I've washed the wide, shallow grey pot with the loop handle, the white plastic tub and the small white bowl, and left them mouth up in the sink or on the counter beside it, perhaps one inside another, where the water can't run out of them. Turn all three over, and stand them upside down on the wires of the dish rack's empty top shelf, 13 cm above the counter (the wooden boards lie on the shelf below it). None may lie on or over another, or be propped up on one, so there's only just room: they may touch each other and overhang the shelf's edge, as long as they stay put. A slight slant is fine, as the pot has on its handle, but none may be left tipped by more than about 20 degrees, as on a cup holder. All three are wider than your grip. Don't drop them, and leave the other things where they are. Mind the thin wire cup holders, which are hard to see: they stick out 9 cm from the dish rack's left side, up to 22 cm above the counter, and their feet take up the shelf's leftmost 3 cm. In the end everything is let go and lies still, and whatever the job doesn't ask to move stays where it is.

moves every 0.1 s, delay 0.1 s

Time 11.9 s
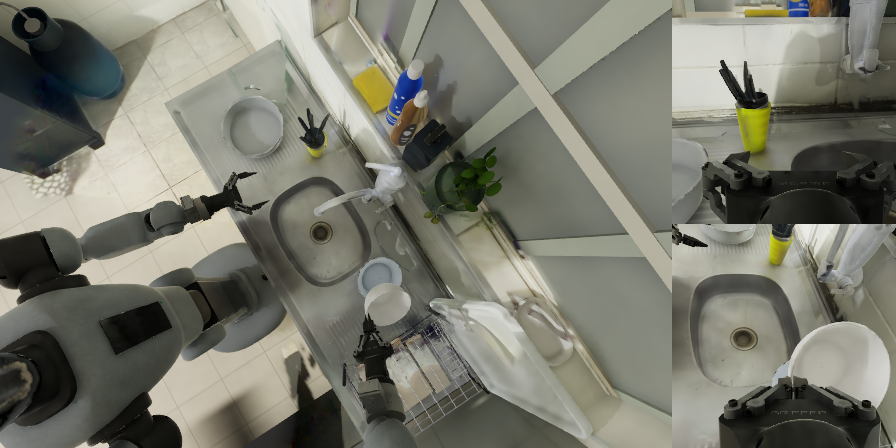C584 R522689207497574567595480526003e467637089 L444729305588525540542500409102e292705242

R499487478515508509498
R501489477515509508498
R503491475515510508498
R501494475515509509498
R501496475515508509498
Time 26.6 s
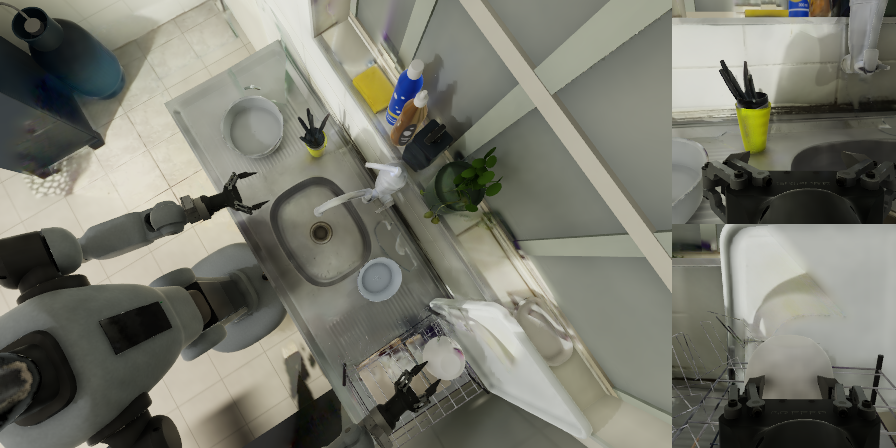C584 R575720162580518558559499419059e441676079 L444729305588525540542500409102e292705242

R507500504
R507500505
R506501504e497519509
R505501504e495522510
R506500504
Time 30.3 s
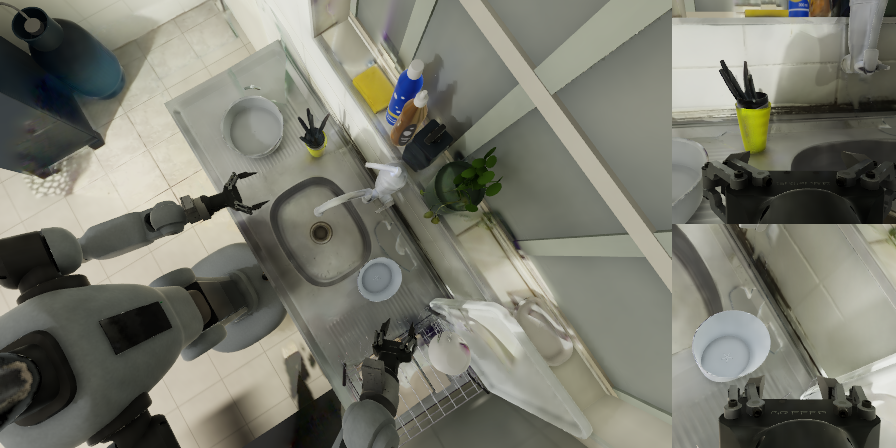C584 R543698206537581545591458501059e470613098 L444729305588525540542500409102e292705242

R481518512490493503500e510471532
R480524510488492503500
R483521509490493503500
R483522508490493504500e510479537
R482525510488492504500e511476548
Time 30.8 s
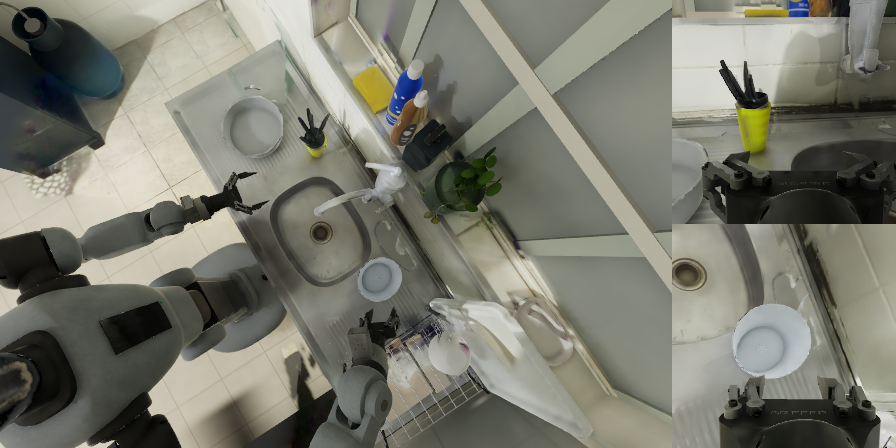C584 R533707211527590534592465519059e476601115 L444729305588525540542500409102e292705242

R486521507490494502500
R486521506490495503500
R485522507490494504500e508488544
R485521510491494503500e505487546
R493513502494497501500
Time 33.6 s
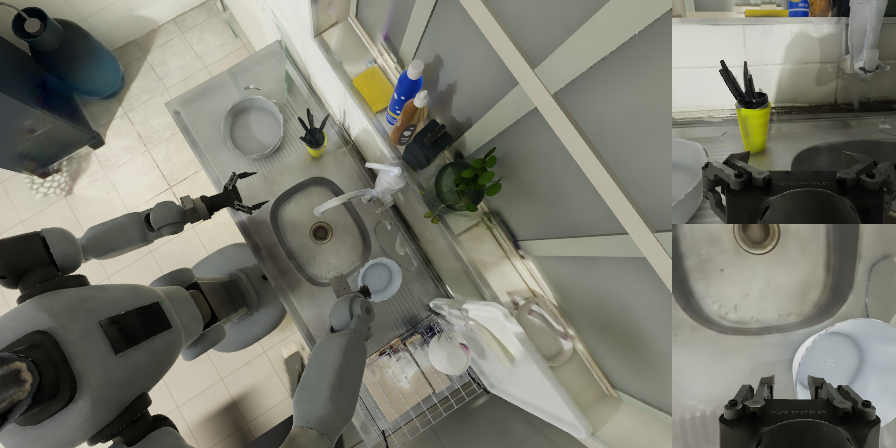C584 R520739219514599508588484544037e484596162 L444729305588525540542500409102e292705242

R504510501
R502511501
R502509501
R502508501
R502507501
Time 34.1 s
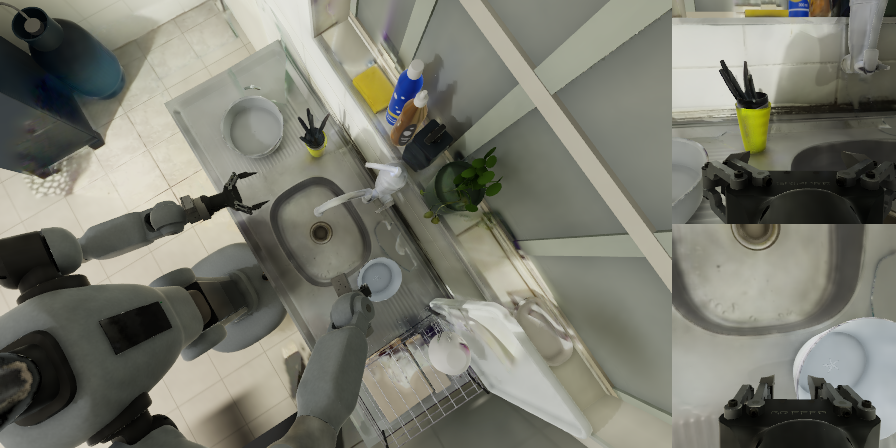C584 R521744219514599507588484544037e485599164 L444729305588525540542500409102e292705242

R502507501
R502506502
R502503502
R502501502
R501500501
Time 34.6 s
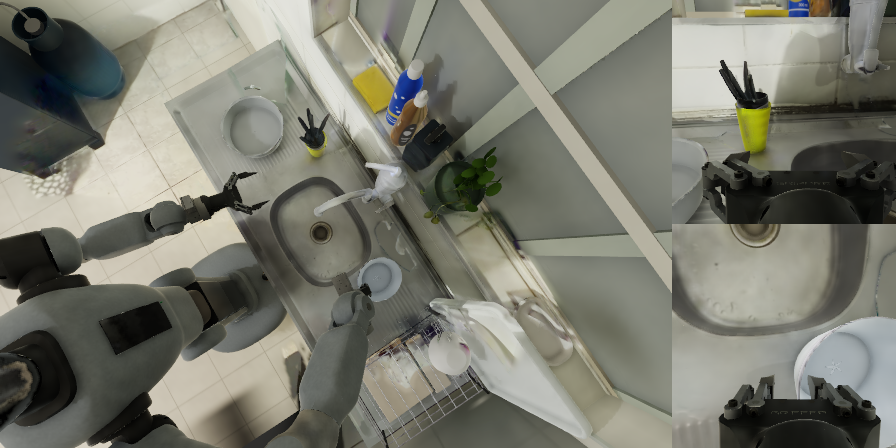C584 R521746219514599507588484544037e486601164 L444729305588525540542500409102e292705242

hold
hold
R501499501500499500463
R501499501500499500463
R501499501500500500476
R499500500500500500495
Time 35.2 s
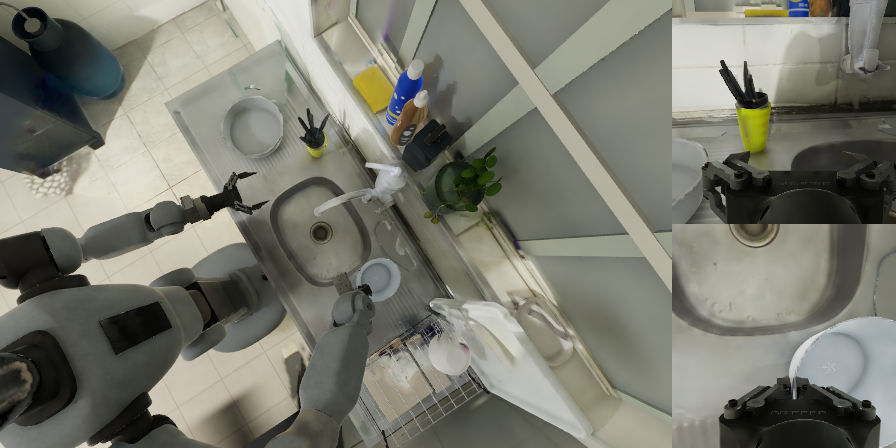C584 R522746219515599508588483545005e486601164 L444729305588525540542500409102e292705242

hold
hold
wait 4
R500481500
R500462500
R505450501
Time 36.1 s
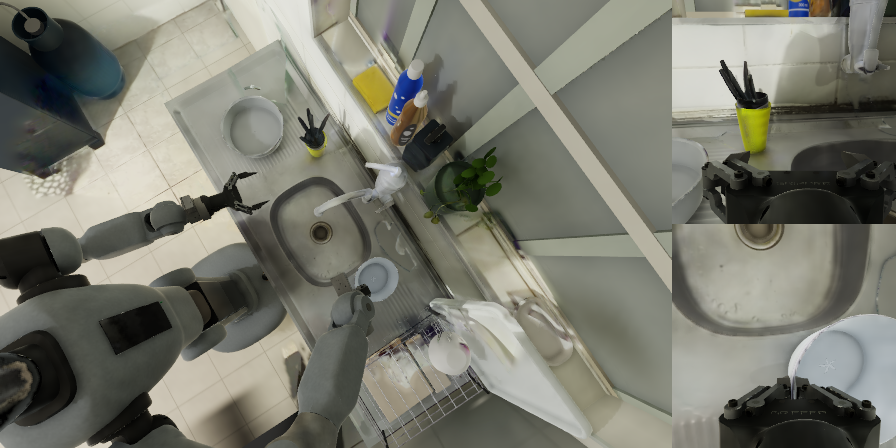C584 R520739219513599507588485545005e484597163 L444729305588525540542500409102e292705242

R507449501
R506469501
R506488501
R503499499
R504499499
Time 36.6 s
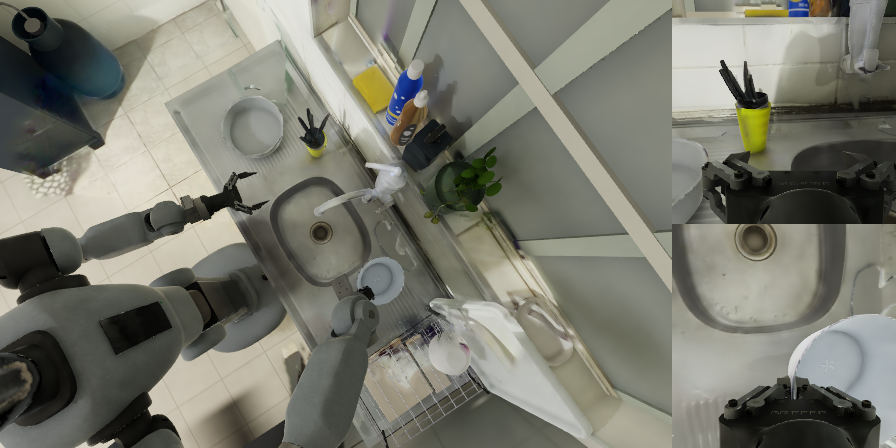C584 R520727219514599508588484545005e479589159 L444729305588525540542500409102e292705242

R504498499
R504498500
R504498500
R503499501
R502499500
hold
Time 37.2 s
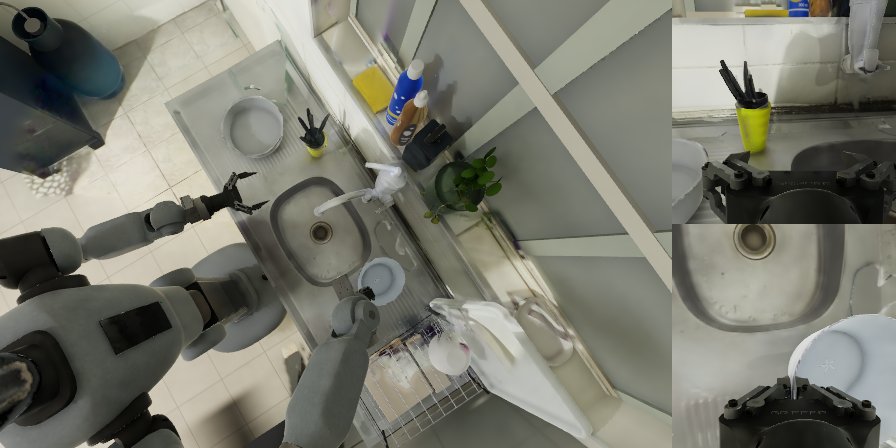C584 R521727219514599508588484545005e479589157 L444729305588525540542500409102e291705243

hold
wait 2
R499486502507503504496 L497500503501502503460
R498472505513506508496 L493500507503505506460
R499464504516507509496 L491497509504506507468
R498465504516506509496 L491498509503506508487
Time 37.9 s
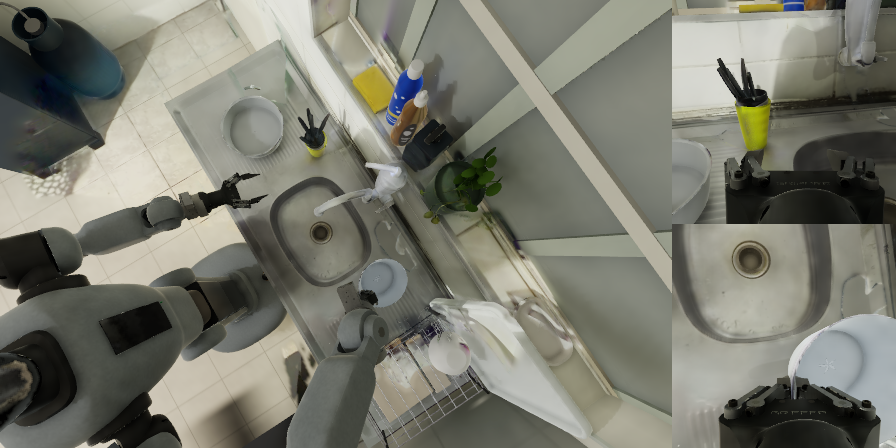C584 R521717221507597522592486537005e478588147 L441730307588530536536505407064e289703247

R498467502516507509496 L492497508503506508500
R498467502516507509496 L492497509504506507500
R499468499516506509496e495516450 L492498508504506507500
R500469498517506509496e495520451 L491499509504506508500e491484529
R502471496517507509496 L491498508503506508500e491482531
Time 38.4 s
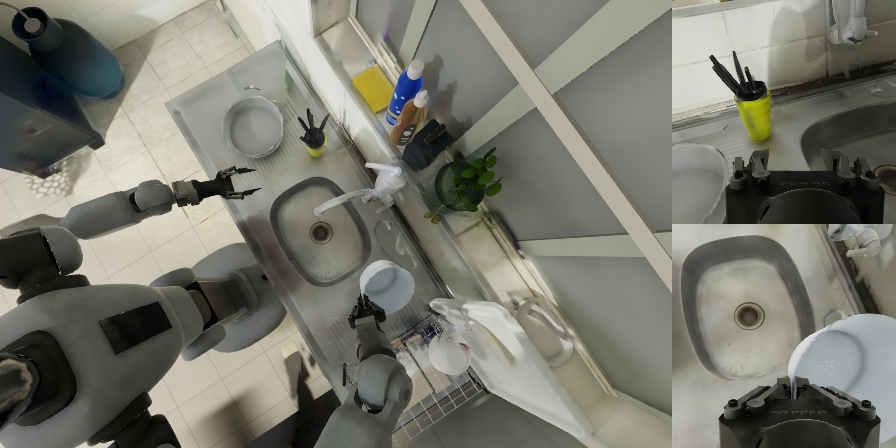C584 R520700220495586551598494521005e474594122 L436729312586542528523516404061e285696261

R503472494517506509496 L491498508503506508500
R504475491517506509496 L492498508504506507500
R505476489517506509496 L492498509504505507500
R505476487517506509496 L491500508503505508500e494476530
R506476486517507508496e488535461 L491499508503506508500e494472533
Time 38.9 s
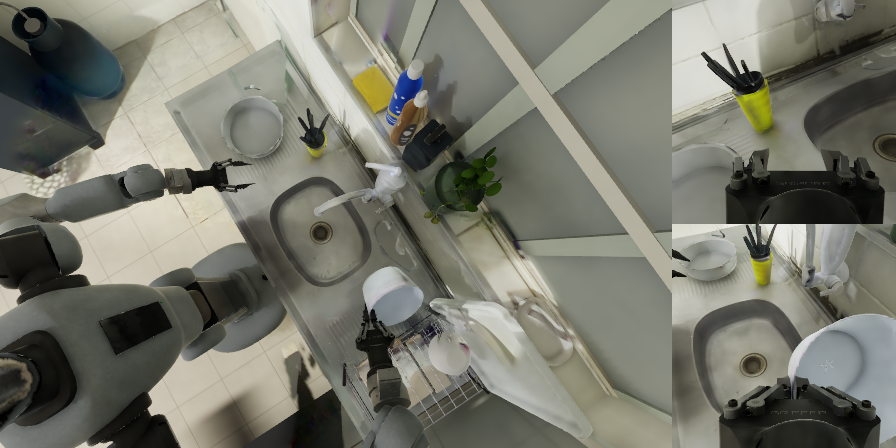C584 R523688214490566574599505509005e469607102 L432729315582552522510524403061e283688274

R507478484517507508496e487539462 L491499510504506508500
R506479484517506508496 L491500510503506507500
R507480482518506507496 L491500510503506507500
R507483479518507507496 L490501510504505508500e499470527
R507487476518507508496 L491500510504505508500e500467528
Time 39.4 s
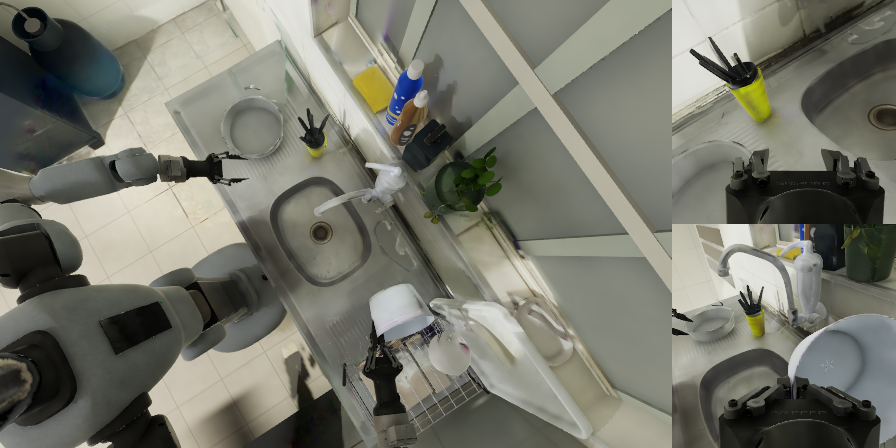C584 R526681205492543590599516501005e463624087 L428729319577561517498529404061e282677285

R507489475518507507496 L491500510504506508500
R508491472517507507496 L490501510503506508500
R508491471518507507496 L490501510503505508500
R508492471518508506496 L491501511503505508500e505474520
R507493470518508506496 L492501510503506508500e506473520
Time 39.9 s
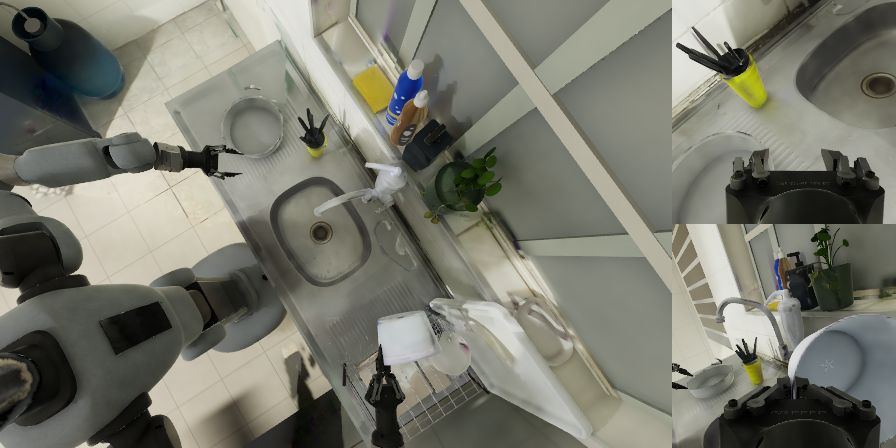C584 R531678188503512599595530494005e450650077 L423729324569572512482533408061e283665296

R505491470519508506496e476530493 L492502510504506508500
R504494470519508506496e479518494 L491503511504505507500
R502501471517507506496 L492503510503505507500
R501502471517508506496 L492503510503505508500e508482515
R501501471517508505496 L492502511504505508500e509481515
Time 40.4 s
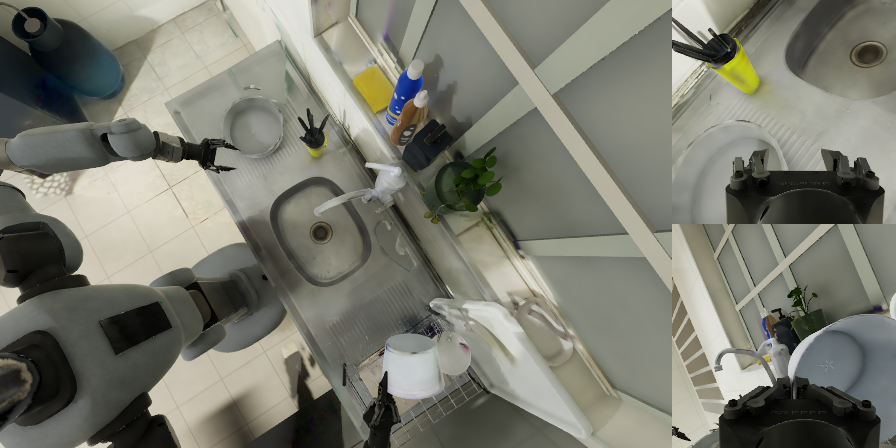C584 R533678173518482597590543491005e437668075 L419730328559580510468536412061e287656303

R500499471517508505496 L491503511503506508500
R500500472517508505496 L491504511503506508500
R499501472518508505496 L492503511503505507500
R500502473518508504496 L493503510503505507500
R499502473518508504496 L493503511503506508500
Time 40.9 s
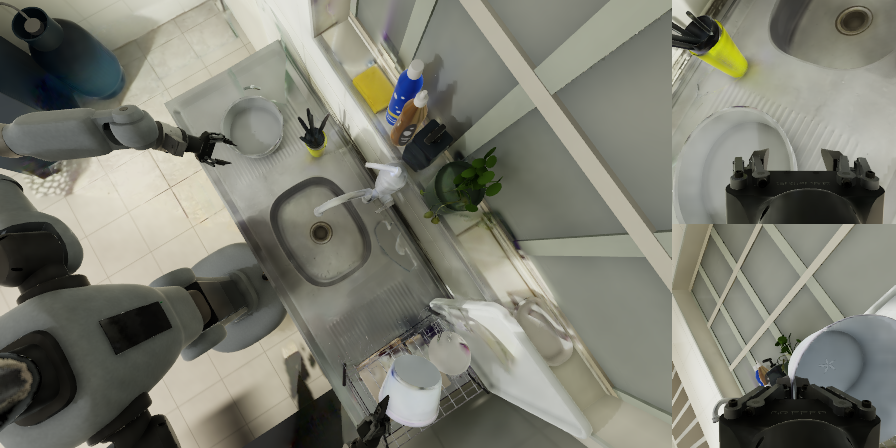C584 R534680159536457583584554492005e426682078 L415732333549587509453535419061e291650309

R499501473518508504496 L493503510503506508500
R499502473517508504496 L493503511504505507500
R499502473517508503496 L492503510503506507500
R499502473518508503496 L492503509503506508500
R499503473518508503496 L493502511503505508500
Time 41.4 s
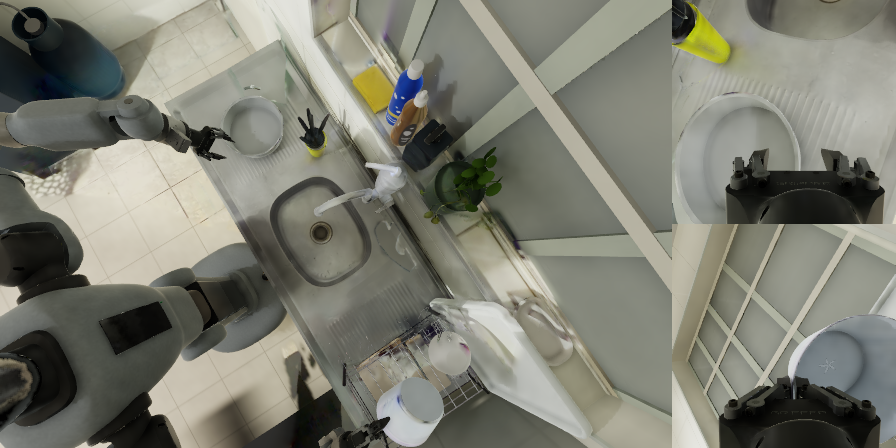C584 R535683144552439560578563497005e415695085 L410734338537592510440532426061e296647314

R498503474518508503496 L493503509503505507500
R498504474517508502496 L492503511503506507500
R498504474517508502496e481526525 L492503509503506508500
R499503475516508502496e482525525 L494502510503505507500
R499501478514507502496 L495502507502504506500
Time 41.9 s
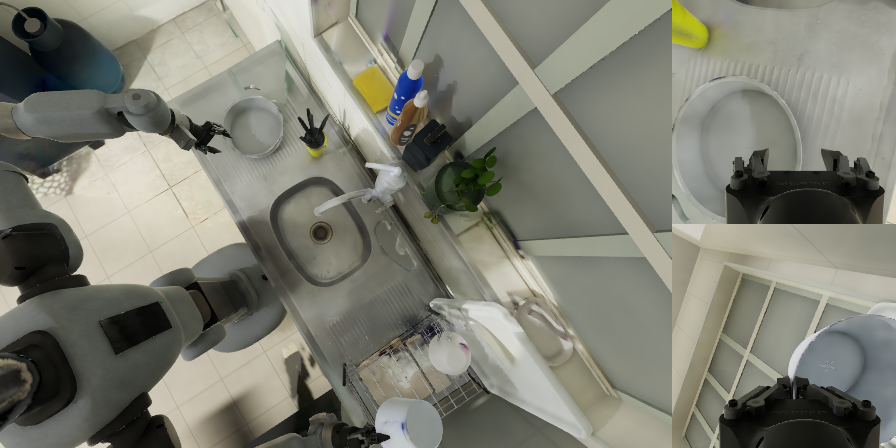C584 R535688132562430535573568504005e408705093 L407735342526596512430527434061e300646318

R498498484511505500496 L495502507502503504500
R498496491507502499496 L498501504501502502500
R498496492506502499496 L497501502501502502500
R498497491506503500496 L498501503501502503500
R498498491505503500496e493509512 L498501503501502503500
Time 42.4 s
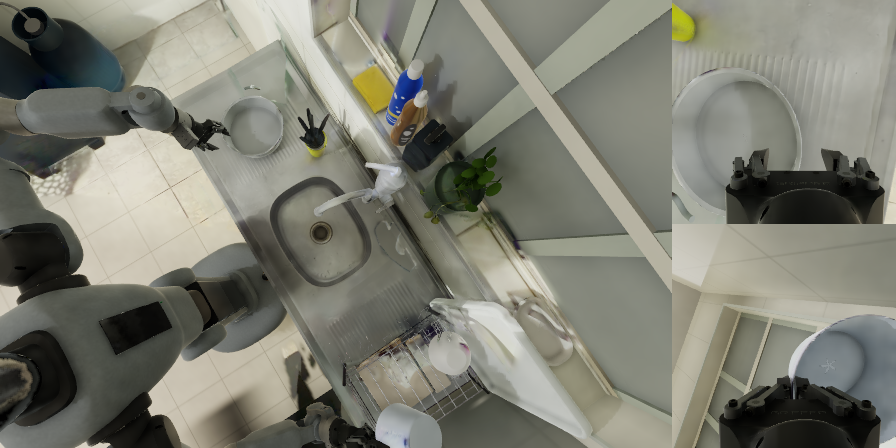C584 R536690126567428520572569509005e404711100 L405736344521597513426525438061e303645319

R498496492505502499496e494509512 L498500503
R498496492505502499496 L497501502501501502500
R498497492505502499496 L498501503501502502500
R498497493505502499496 L499500503501502502500
R498495496503501499496 L499500502
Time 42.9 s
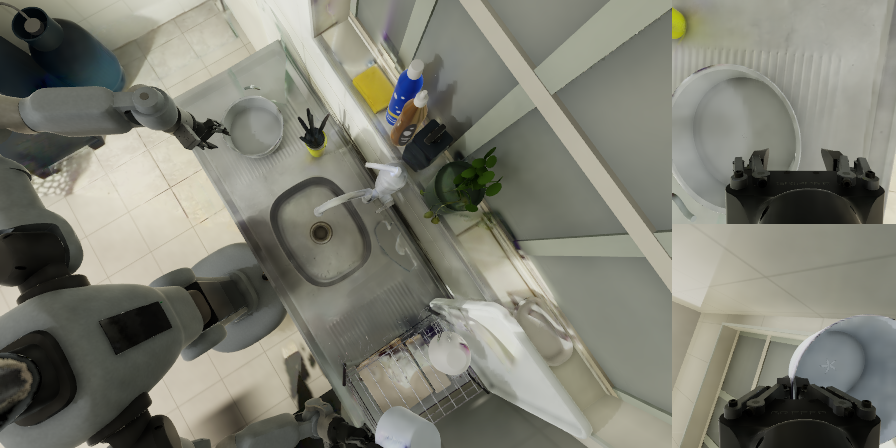C584 R536691123568428512571569512005e402714104 L404736345518597514423523440061e304644320

R498494498
R498493499
R498495499
R498495499
R498496499
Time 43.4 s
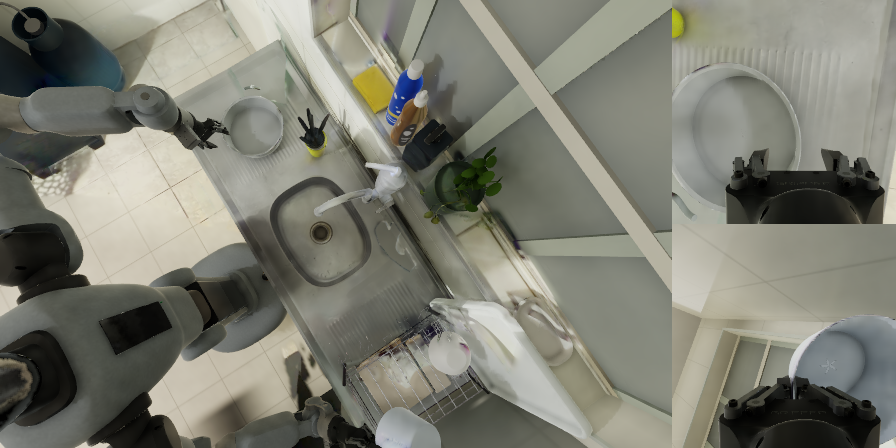C584 R535690123568427512572569512005e402714104 L404736345518597514423523440061e304644320

R499497500
R499498500
hold
hold
hold
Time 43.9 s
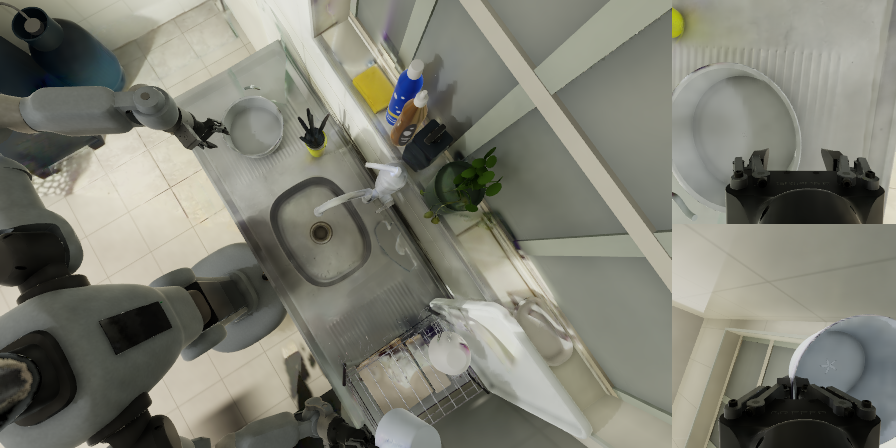C584 R535689123567427512572568512005e402714105 L404736345518597514423523440061e305644321

hold
R500513500500501500514 L499508500499500500493
R500526500500501500496 L499516500499500500493
R499533500500500501494 L499521500500500501486
R496529500500500501494 L501521500500500501486
R498518501e499508514 L500513500499500500486
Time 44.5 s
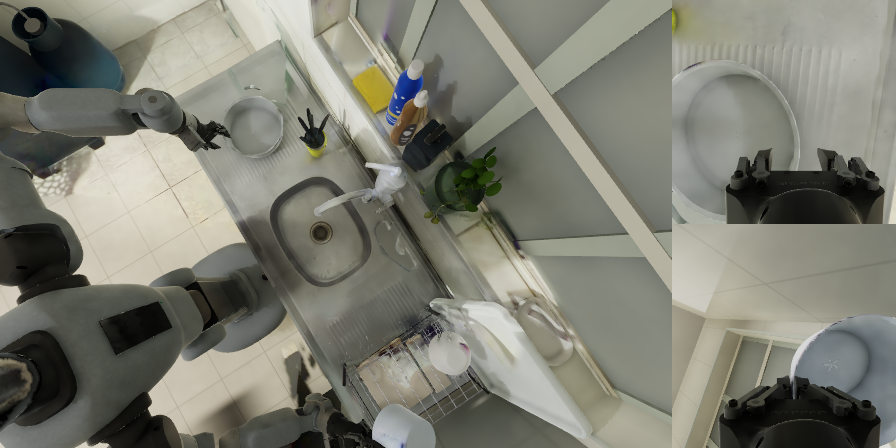C584 R534700123567426512573568511005e403716108 L404743346518597514423522440044e307643322

R495515500e495508514 L500513502500500500490
R493512497 L502514503500500500495
R493513497 L501515501
R497511499 L501509501
R498511500e497505510 L500508500
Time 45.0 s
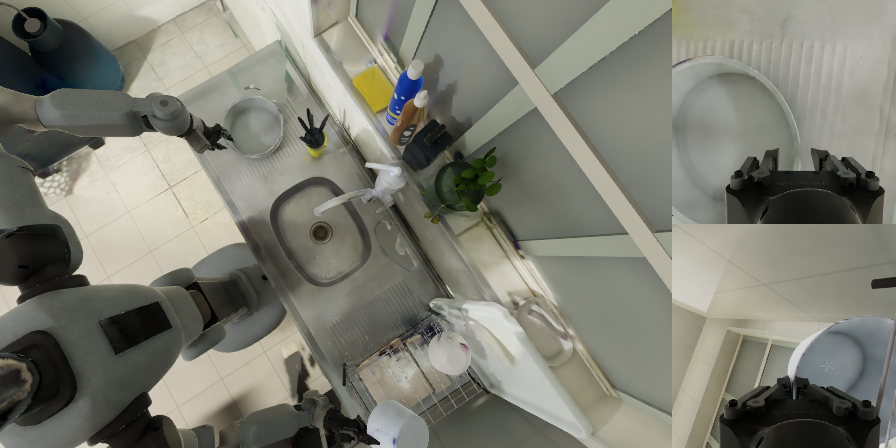C584 R531702122566425512574567511005e402718111 L405749347518597514423522440037e310643324

R497513500e496506512 L501508500
R497515498 L501508500
R497517498 L501508500
R498518498 L501508501
R498519498500500503495 L500508500
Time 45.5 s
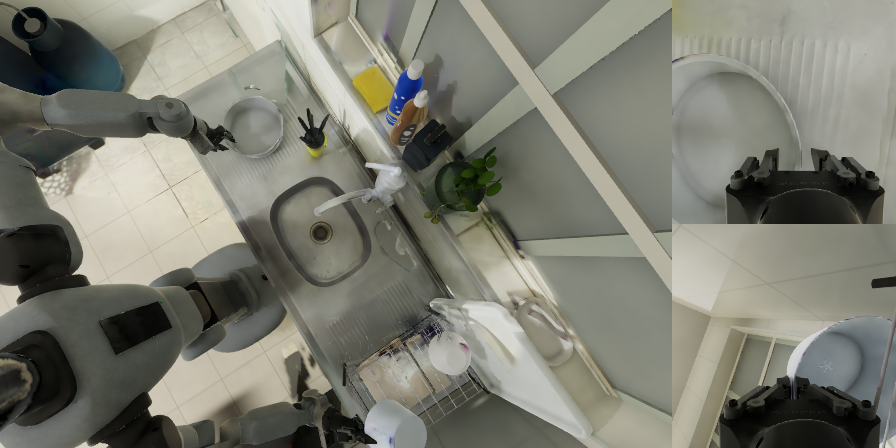C584 R529704122564424512575565512006e401720114 L406752347518597514423522440037e311642325

R499518499500500503514e497504508 L500505500
R501516500500501504495e496504508 L500503499
R501512499501501504494
R501504500500500501495
R501506499500500502495
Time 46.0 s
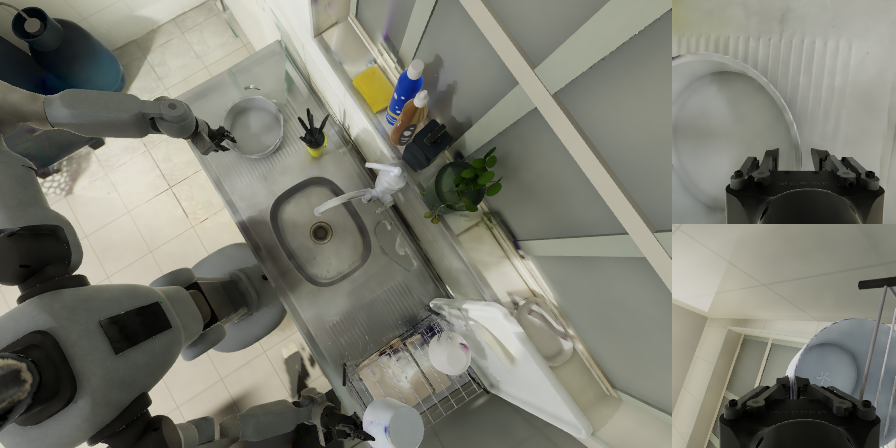C584 R529706122566425511574567512006e401720115 L406753347518597514423522440037e312642325

R501507499500500502495
R501506499500500502495
R501506499500500502514
R497506498501501499495 L499500500500500500463
R493502498502500496492 L499500500500500500463
R495498501502500496493 L499500500500500500475
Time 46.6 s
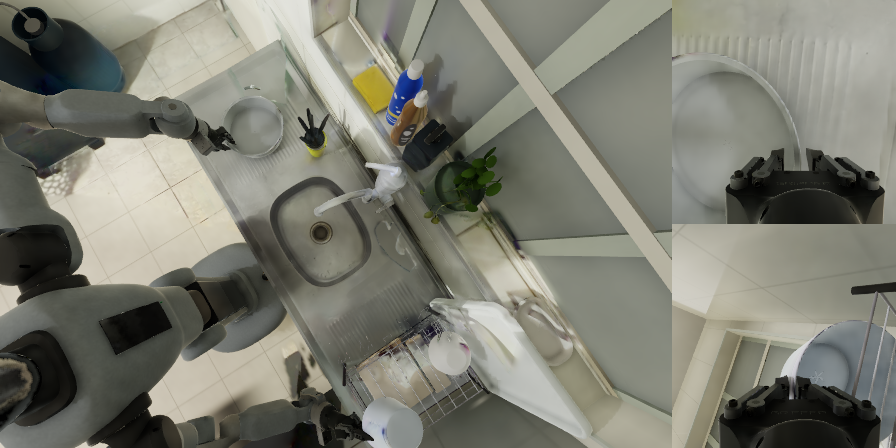C584 R527708121564424510575565513007e402721116 L406753347518597514423523440008e312642325

R496501499501500497494 L499500499499500500493
R495503499502500497494 L499500498499500501493
R495505499502500497494e504506512 L499500498499500501493
R497505500e502505512 L499501498
R499503499 L499501498
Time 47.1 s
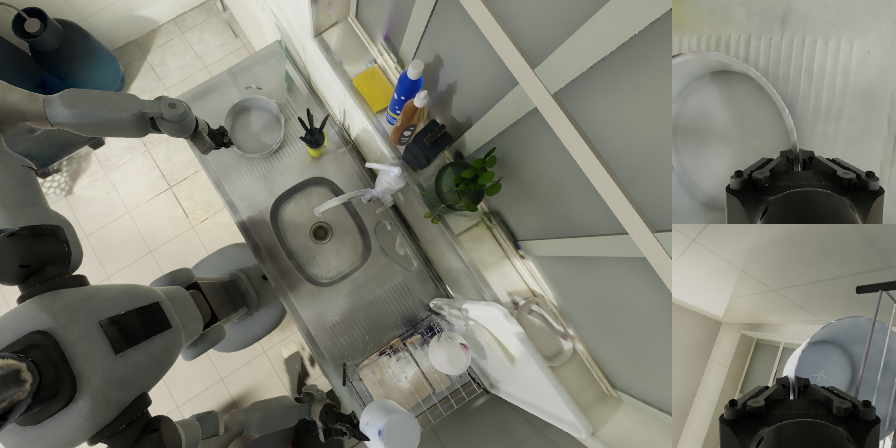C584 R525709120560421508578561514007e403722119 L406753348518597514423522440008e312642325

R500502500
R500502500
R500502500
R500502500
R500502500
R500502500
R501502500
R498504500498500506540 L500492500
R495505500496500511540 L499483500
R488507499496499510540 L501477502
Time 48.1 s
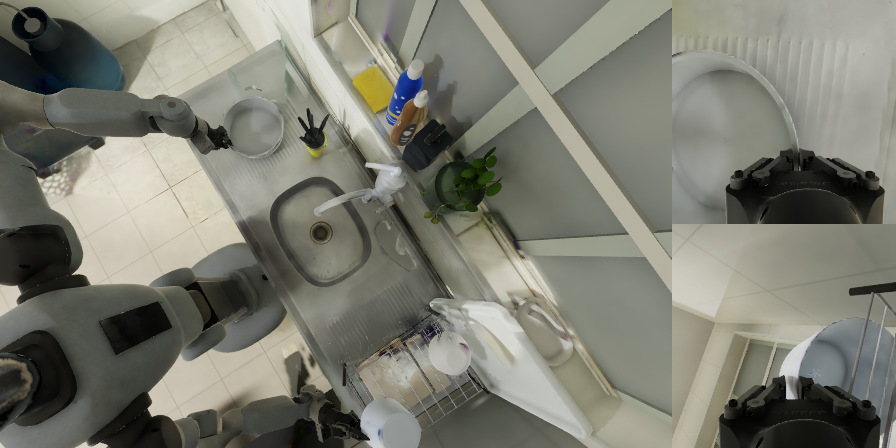C584 R525712120568427510572569512034e400722119 L405751346516598512422520440007e311642325

R488507500498499507526 L504476503501500498494
R487513500499499504514 L505476504
R486516500500499502506 L505475505
R482521499500500502500 L507472508503499498500
R479523499499500503500 L509472509503499497500
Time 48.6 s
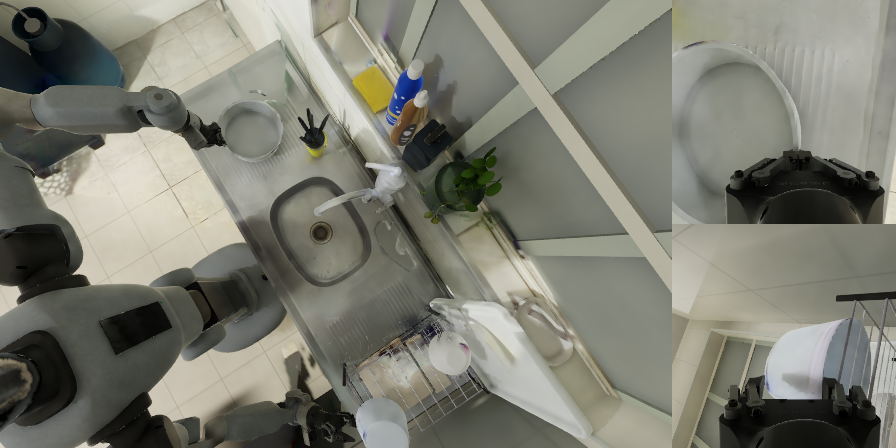C584 R516721118574434512565575510059e389718115 L404740345515598510422518440003e308643323

R486515500 L509481509503499497499
R495507501495499505500 L507489509503499497499
R499503502491499507500 L506493508503500498499
R502500500487500508500 L507493508503500497499
R507496501484500507500 L507493508503500497499
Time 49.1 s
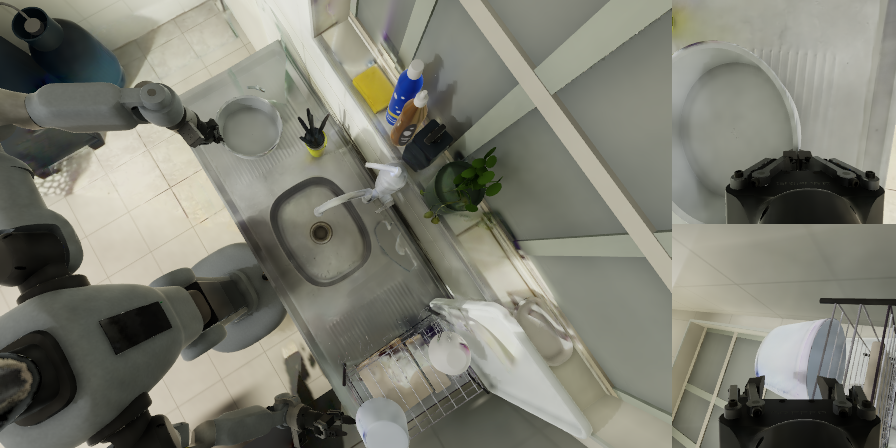C584 R514726118581445519556583500059e383714112 L404738345515598510422518440003e307643322

R507494502483500505500 L507493508503499497499
R506495502482500504500 L505495506
R505497502482500504500e496480475 L503497504
R504496501482500503500e497479476 L502498503
R502497504482499503500 L501499502
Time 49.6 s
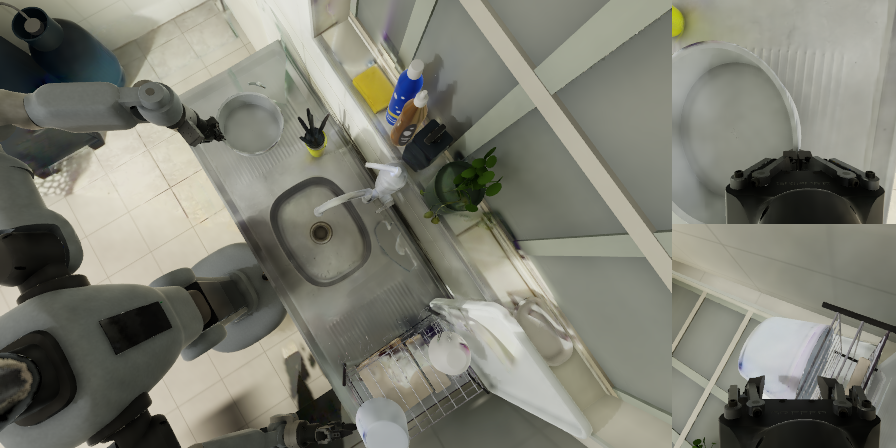C584 R517726117587463534547582469059e379704100 L406736347517598513423521440003e307643322

R502497502482500503500
R501496501482500503500
R501496502482500502500
R500496502482500502500
R500496502482500502500
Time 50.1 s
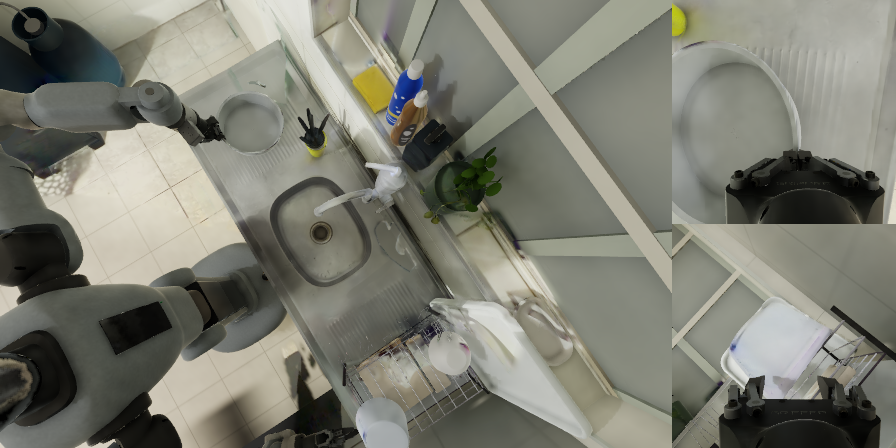C584 R518727116589480541542572444059e376694093 L406736347517598513423521440003e307643322

R500495502482500502500
R500495503482500502500
R499494503482500501500
R499493503482500500500
R500492503482500500500
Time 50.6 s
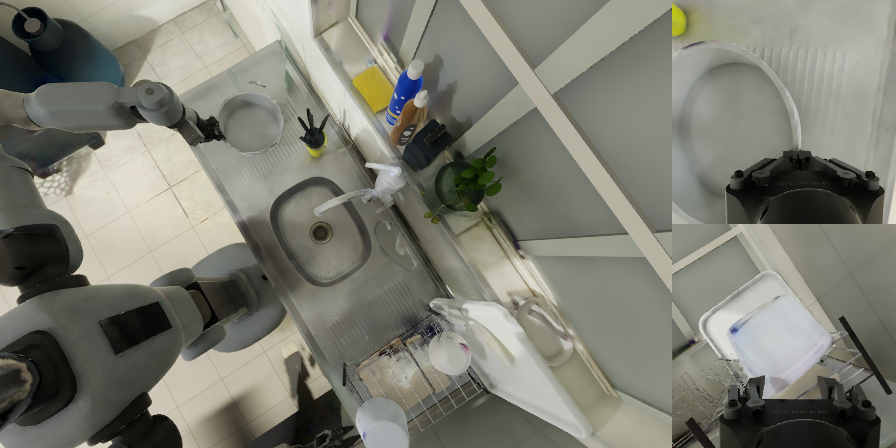C584 R517726115591498542538550422059e373683086 L406736347517598513423522440003e307643322

R501491504482500500500
R501491504482500499500
R500491504482499499500
R500491503482499499500
R500490502482499498500
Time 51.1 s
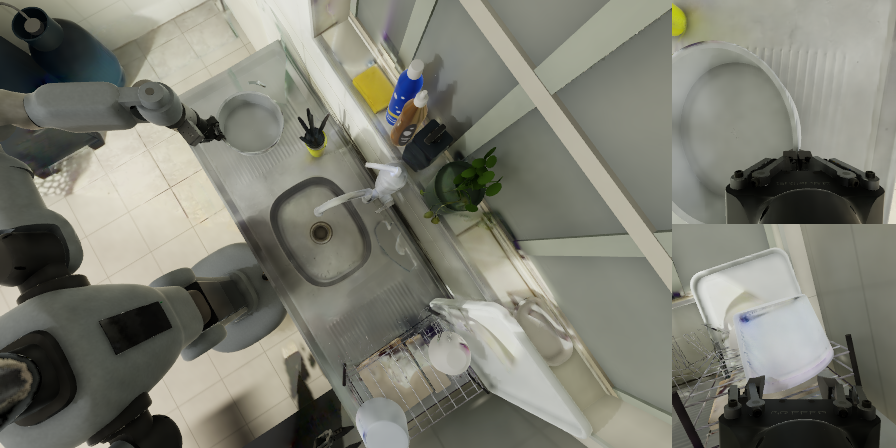C584 R517724114591513539537518409059e370672082 L406736347517598513423522440003e307643322

R499490502483499498500
R499491502482499498500e500477492
R500493504490499499500e502484494
R500496506
R500499504
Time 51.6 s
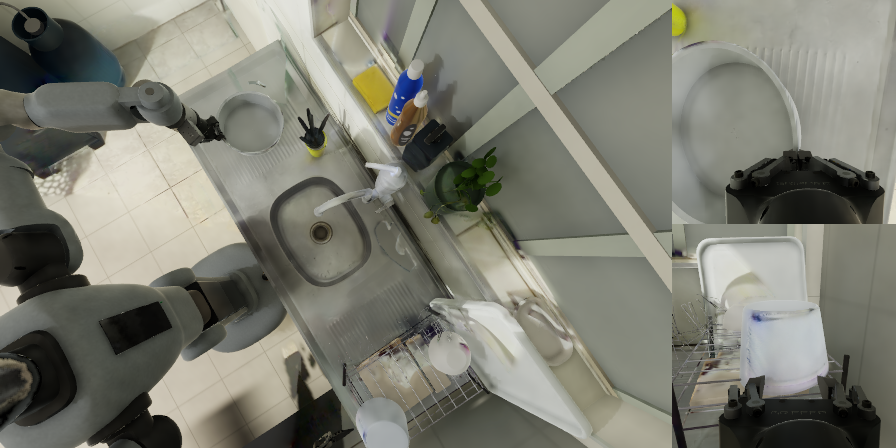C584 R517721113591519536537500407059e370665080 L406736347517598513423522440003e307643322

R500499504
R500499504
R500499504
R500499503
R500499502
R500500502
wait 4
R503500502
R505500503
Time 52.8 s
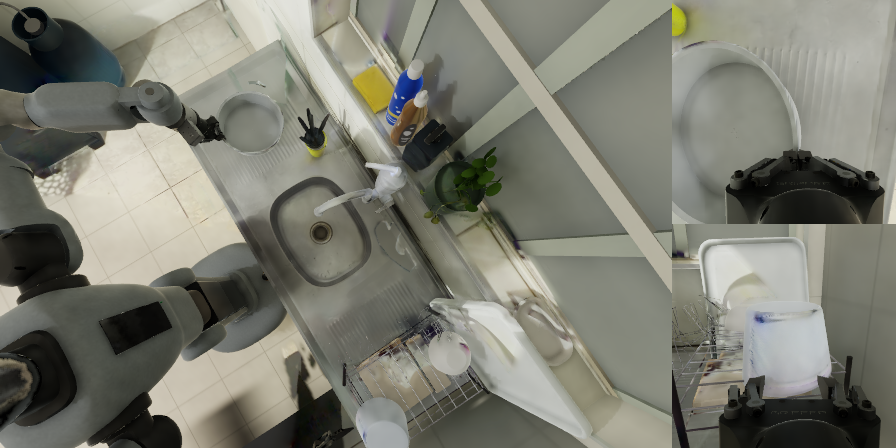C584 R518721114591519537538500407059e371665079 L406736347517598513423522440003e307643322

R507500504
R507500504
R506500504
R506500504
R506501504
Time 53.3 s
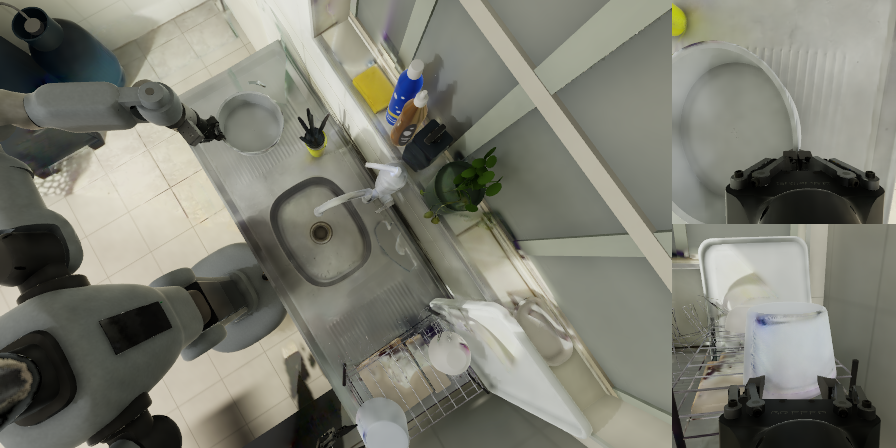C584 R521721117591519537538500407059e373667079 L406736347517598513423522440003e307643322

R507500504
R507501503
R507501503
R506501502
R506501502e508498496
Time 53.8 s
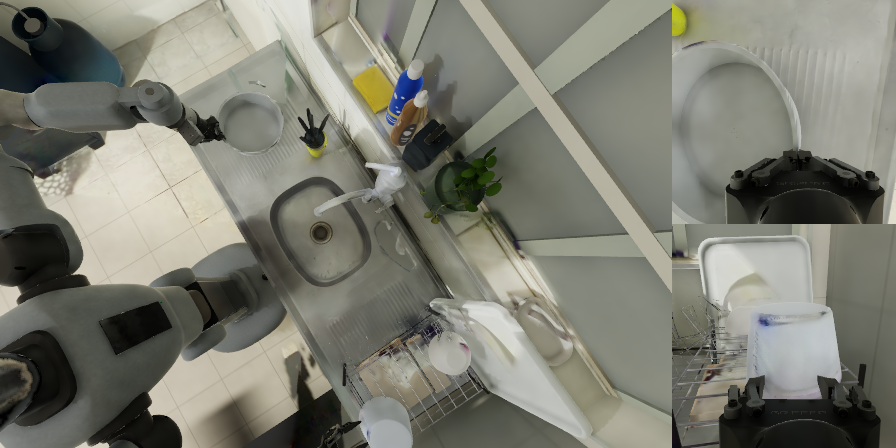C584 R524721119591518537538500407059e376668078 L406736347517598513423522440003e307643322

R506501502e508498496
R506501502
R506501501
R507501502
R507501501
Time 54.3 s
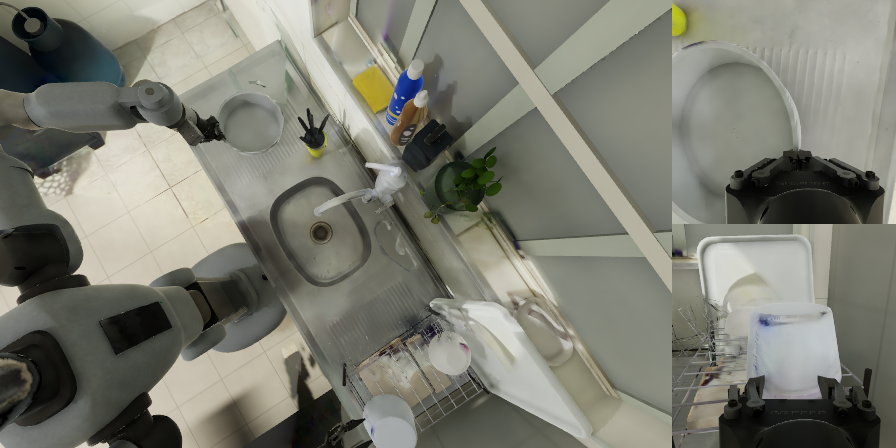C584 R527721121591518537538500407060e379669076 L406736347517598513423522440003e307643322

R507501501
R508501501
R508501502
R507501502
R507501501
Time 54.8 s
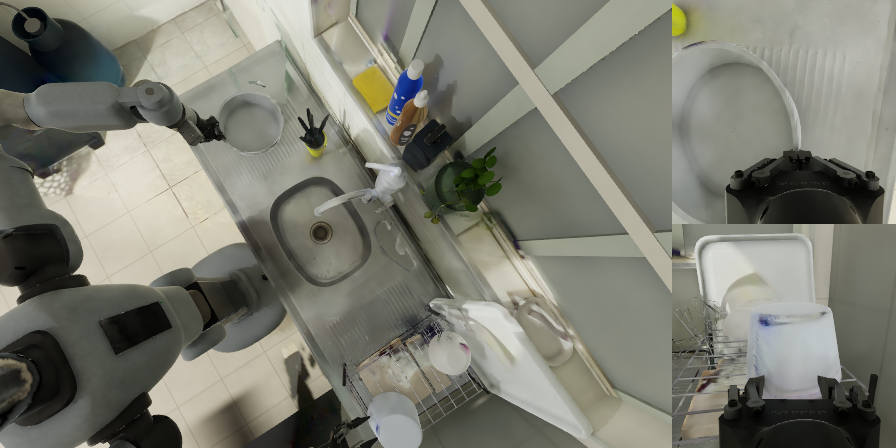C584 R531721122591518537538500407060e383670076 L406736347517598513423522440003e307643322

R507502501
R507502501
R507501501
R507501501
R507501501
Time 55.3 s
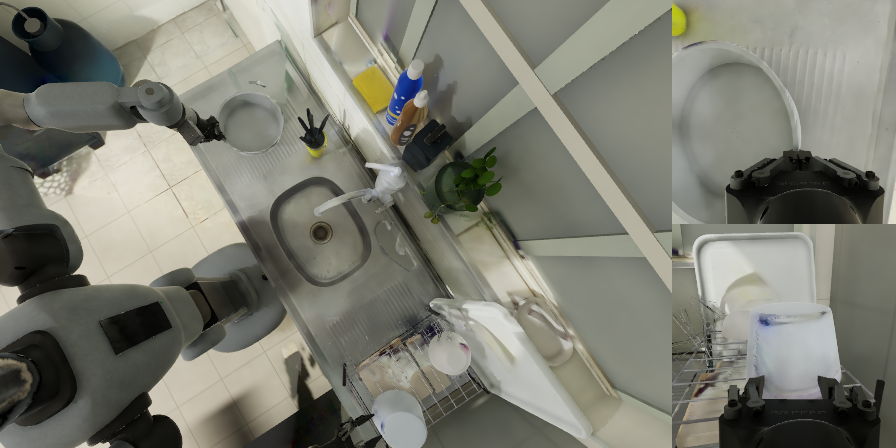C584 R534721123591518537538500407060e386671075 L406736347517598513423522440003e307643322

R507501501e509498496
R507501501e510497496
R507501501
R507502501
R507502501
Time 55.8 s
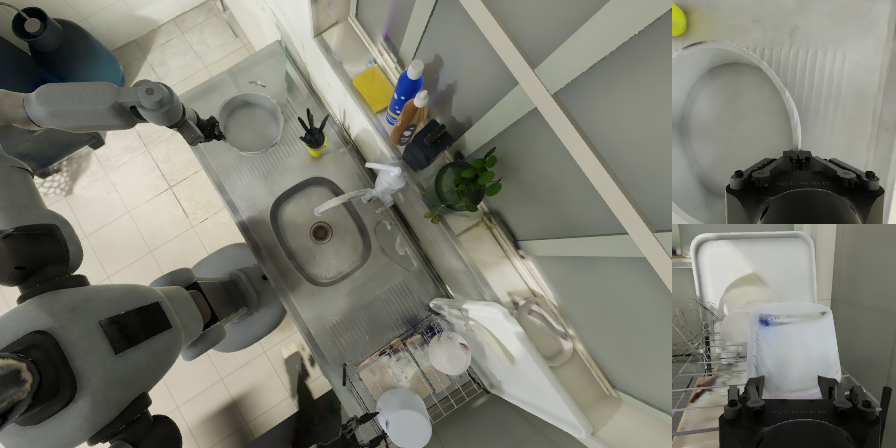C584 R537721125591518537538500407060e390672074 L406736347517598513423522440003e307643322

R507501501
R507501501
R507501501
R507501501
R507501501
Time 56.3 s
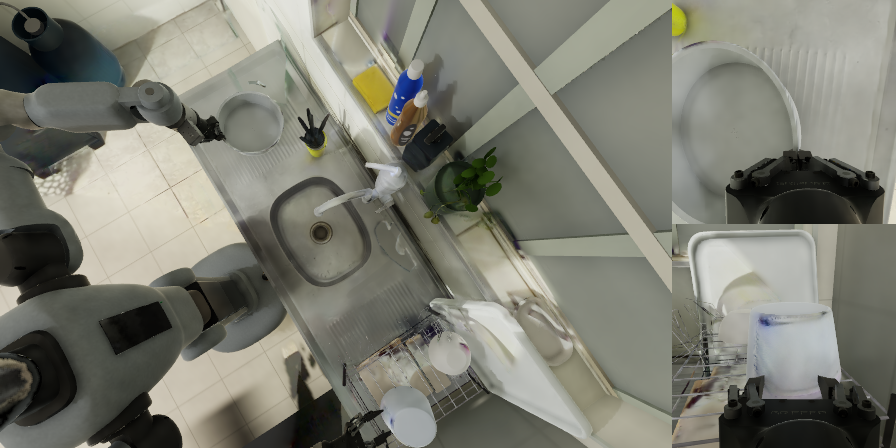C584 R541721126591518537538500407060e393673074 L406736347517598513423522440003e307643322

R507501501
R507501501
R508501501
R508502501
R507501501
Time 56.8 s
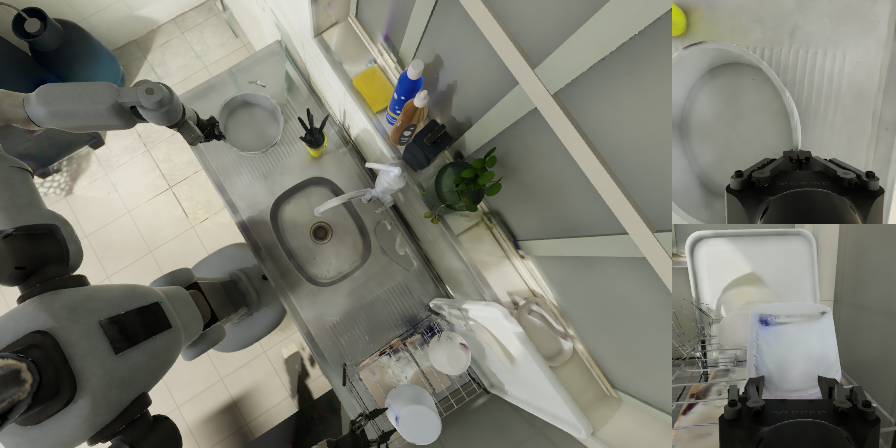C584 R544721128591518537538500407060e397674073 L406736347517598513423522440003e307643322

R507501501
R507501501
R507501501
R507501501e510497498
R508502501e511497498
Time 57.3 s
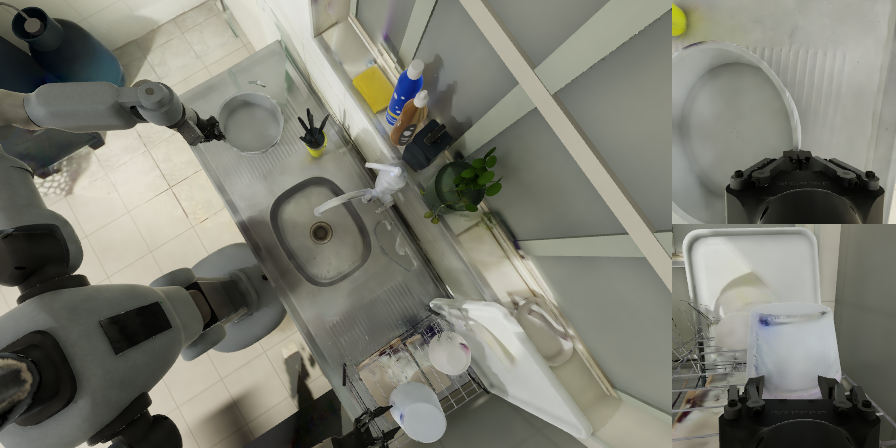C584 R547721129591518537538500407060e400674073 L406736347517598513423522440003e307643322

R507502501
R506502501
R507501500
R507501500
R508501500
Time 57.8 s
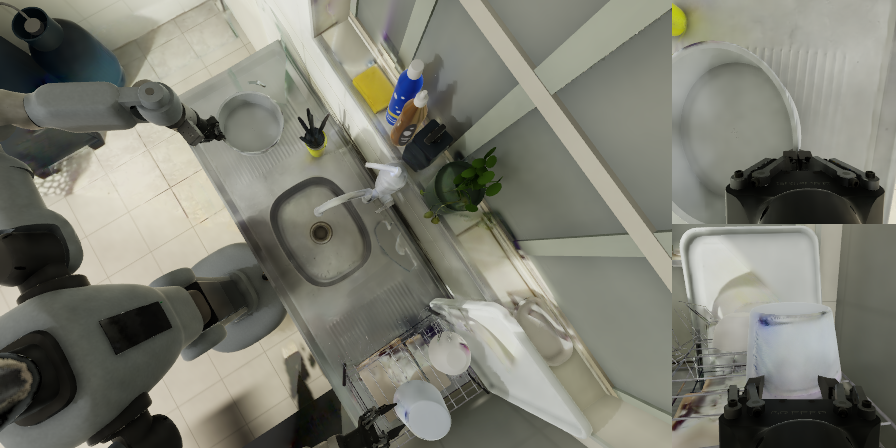C584 R551721131591518537538500408060e405674073 L406736347517598513423522440003e307643322

R508501500
R508501500
R508502500
R508502500
R507501500
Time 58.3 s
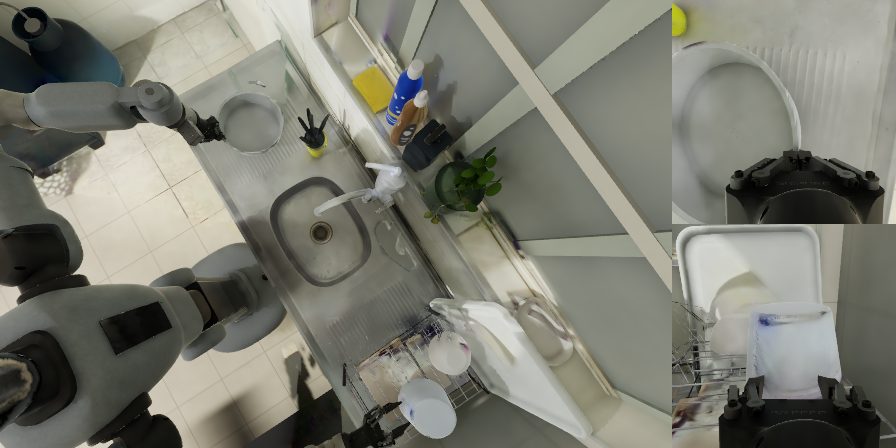C584 R554721132591518537538500408060e408675073 L406736347517598513423522440003e307643322

R507501500
R508501500
R508501500
R507501499
R507501499
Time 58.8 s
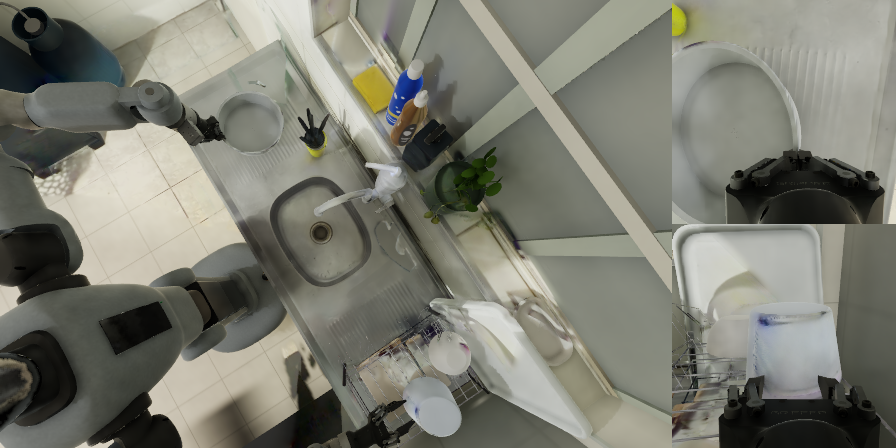C584 R558721133591518537538500408060e412675073 L406736347517598513423522440003e307643322

R508502499e510496499
R508502499e511496499
R508501500
R508501500
R508501500
